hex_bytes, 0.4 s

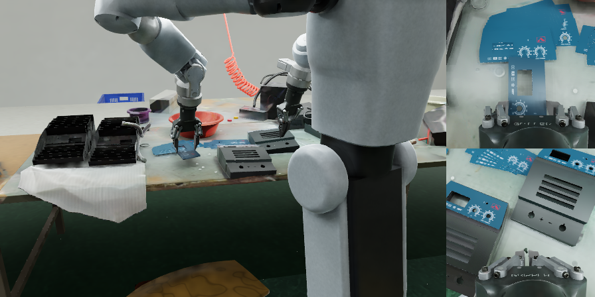R 196 361 1196, -18 95 25, 82 0 58, 7. L -127 410 1186, -10 96 26, 93 -1 38, 61. Camera 449, 0 32 95, 100 0 0

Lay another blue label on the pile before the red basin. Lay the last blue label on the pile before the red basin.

A377A881381B8AE7E2FFFA0383388A80E7F582974F
